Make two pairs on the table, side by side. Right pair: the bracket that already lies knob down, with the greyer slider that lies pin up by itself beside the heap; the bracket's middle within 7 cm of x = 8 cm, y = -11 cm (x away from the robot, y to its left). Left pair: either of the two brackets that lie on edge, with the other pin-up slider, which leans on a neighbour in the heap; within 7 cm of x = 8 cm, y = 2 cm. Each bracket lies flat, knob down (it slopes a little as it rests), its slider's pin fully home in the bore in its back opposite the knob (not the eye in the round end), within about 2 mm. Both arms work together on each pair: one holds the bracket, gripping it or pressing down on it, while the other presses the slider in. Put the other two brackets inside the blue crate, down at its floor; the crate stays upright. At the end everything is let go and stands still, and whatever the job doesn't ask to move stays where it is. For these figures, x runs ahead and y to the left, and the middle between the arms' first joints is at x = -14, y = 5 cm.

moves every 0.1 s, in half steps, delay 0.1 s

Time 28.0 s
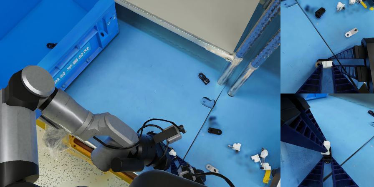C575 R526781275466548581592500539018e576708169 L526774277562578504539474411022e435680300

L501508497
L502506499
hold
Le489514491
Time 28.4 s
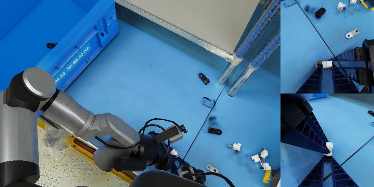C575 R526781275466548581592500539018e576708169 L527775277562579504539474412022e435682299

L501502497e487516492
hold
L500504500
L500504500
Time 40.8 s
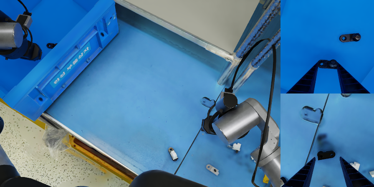C575 R561778296502599514599500485059e591697234 L405777361504598521598500481045e408680289

R497522499
R498510501
R497504499
hold
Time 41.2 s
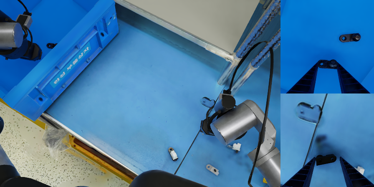C575 R562782296503599513599500485059e589698234 L405777361504598521598500481045e408680289

hold
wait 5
R498500501500502500460 L500500500500500500514
R498500501500502500460 L500500500500500500512
R500500500500500500460 L500500500500500500510
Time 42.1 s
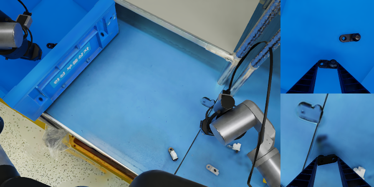C575 R561782296502599514599500485047e589699234 L405777361504598521598500481051e408680289

R502500499500500500460
R502500499500500500460
hold
L500484500
L500470500
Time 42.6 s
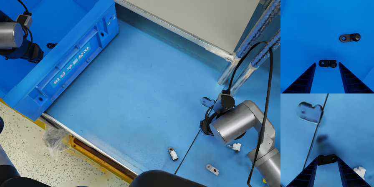C575 R561782296502599514599500485047e589699234 L405777361504598521598500481056e407680289

R502486499 L496434501
R500470500 L499408498
R488464495500474500490 L499382503
R475466489500446500490 L502374499
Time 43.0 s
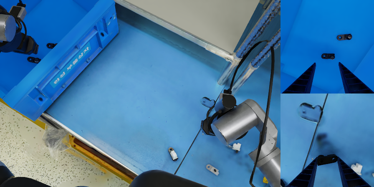C575 R561780295502599513599500485047e590698234 L404764361504598521598500481056e401673287

R467482481500426500490 L506368500
R462496479500414500490 L516368499
R460502475500410500490 L542378495504502501500
R461502477500410500490 L564386490506504500500
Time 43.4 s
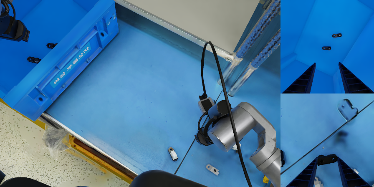C575 R554776291494599512590500544047e593694234 L407735360504598521598500481056e394658284

R461502477500410500490e499496504 L596418480508506498500e491476490
R461500477500410500490e496498508 L612442477510506497500e497492497
R456502474500412500490 L627474470508508498500
R457502476500412500490 L629488471508508499500
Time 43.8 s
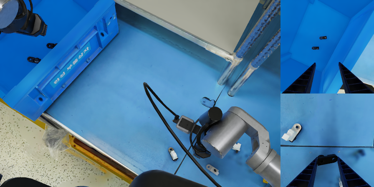C575 R546776286488599506542500591047e593692236 L427719356506596527598500479056e393652283

R459500477501416502490 L633502464510510497500
R464500480501422502490 L630508460511512496500
R472512484500442500490 L625518451515516493500
R478524490500460500490 L622524442517518488500
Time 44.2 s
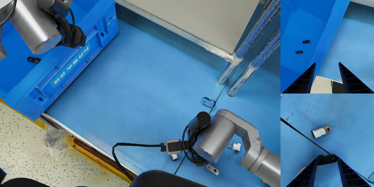C575 R539777281486599498483500599047e592690240 L454719350511593534596499473056e396656286

R490528495500480500490 L605542427522526483500
R498526501 L592558414524532478500e466548459
R500516500 L561572403526536475500e446544431
R499506498 L545574399526538471500
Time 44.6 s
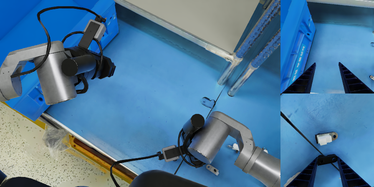C575 R537782280486599496471500596047e590691241 L475727336531582547589492454056e393664282

Re500482515 L524568410520530477500
Re502480518 L518558425515524481500
R503500503 L511540450508514487500
L505528465504508492500
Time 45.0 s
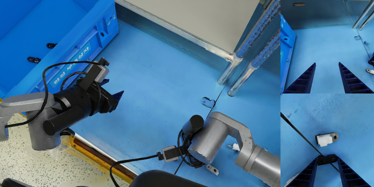C575 R537782280486599496470500596047e591689242 L481738322554567551575488435056e384670267

L503510484503504497500
L498506492
hold
hold
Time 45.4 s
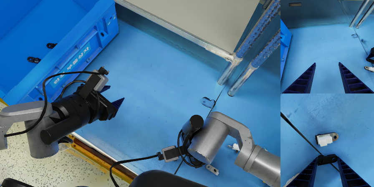C575 R537782280486599496470500595047e590690242 L482741319557565551573487433056e383673263

hold
hold
R500500500500500500514
R500500500500500500514
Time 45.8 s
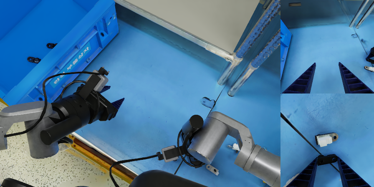C575 R537782280486599496470500595047e590689243 L482741318557565550573487433056e383673263

R502500499500500500512
hold
hold
hold
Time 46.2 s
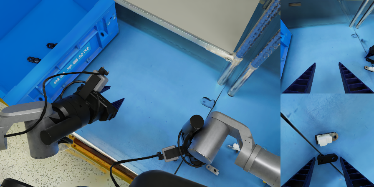C575 R537782280486599496470500596060e591689243 L482741318557565550573487433056e383673263

hold
R500486500
R502472499
R517456494501518496500
R529446485500534494500
R545460469501556491500
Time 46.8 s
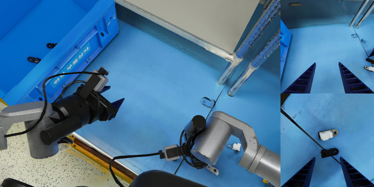C575 R539776279488599497480501598060e594687241 L482741318557565550573487433056e383672263

R557478454500578487500
R558488446498580488500
R554486453499574490500
R547490462499560492500
